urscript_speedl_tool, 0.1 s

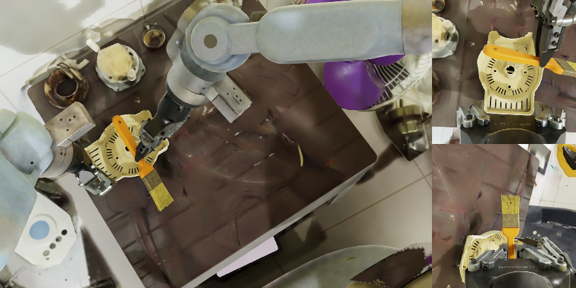R -126 1118 304, -46 81 -36, -53 -57 -63, 13. L -201 1174 304, 25 96 16, 56 -1 -83, 81. Camera 1208, 0 96 28, 100 0 0

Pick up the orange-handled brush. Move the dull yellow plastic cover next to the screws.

speedl(in_tool([0.063, -0.088, -0.020, 0.22, 0.26, 0.64]), a=5) # right
rq_move(255) # right
speedl(in_tool([-0.001, 0.009, 0.044, -0.03, 0.00, 0.01]), a=5) # left
rq_move(155) # left
